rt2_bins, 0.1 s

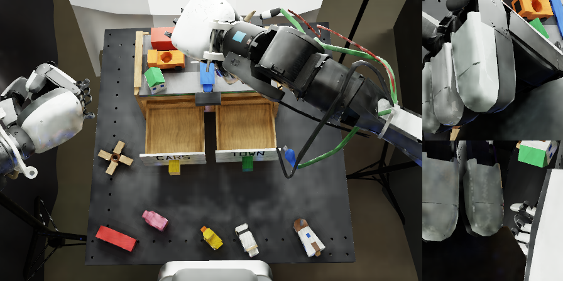R 511 4 173, -20 18 -96, -70 -71 1, 15, tips 39 92 66, 41 52 71, 22 74 4, 36 74 -11, 49 73 -28. L 485 294 184, 75 35 -56, 36 -93 -9, 32, tips 25 -100 84, 23 -41 86, 23 -73 23, 39 -70 12, 57 -68 2. Camera 129 -10 839, 35 4 -94, 0 -100 -5

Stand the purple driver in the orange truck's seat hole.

0 135 143 131 129 127 121 255 128 128 128 128 128 128 128 128 128 128 128 128 128 128 128 128 128 128 128 128 128 152 128 128 128 128 128 128 128 128 128 128 128 128 128 128 128
